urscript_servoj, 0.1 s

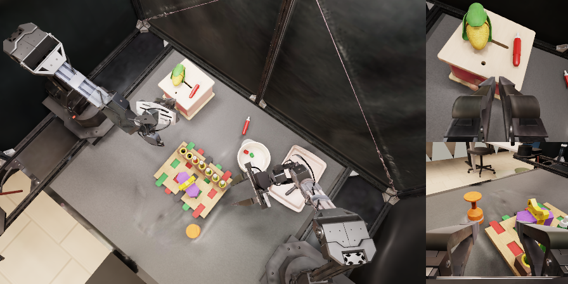R joints -47 14 39 68 82 -146, 58 -143 131, -80 52 -30, 54 84 2, 46. L joints 5 -6 42 56 67 45, 192 209 147, 74 5 -67, 26 -94 21, 3. Camera -63 -174 1107, 22 18 -96, 61 -79 -1
servoj([-0.8241, 0.2493, 0.6848, 1.1934, 1.4269, -2.5562]) # right
rq_move(70) # right
servoj([0.0891, -0.1018, 0.7256, 0.9792, 1.1680, 0.7903]) # left
rq_move(241) # left

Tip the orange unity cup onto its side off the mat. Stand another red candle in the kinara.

servoj([-0.6302, 0.1565, 0.8874, 1.3179, 1.2117, -2.6123]) # right
rq_move(2) # right
servoj([0.1767, -0.1162, 0.5872, 0.8221, 1.2409, 0.6218]) # left
rq_move(198) # left
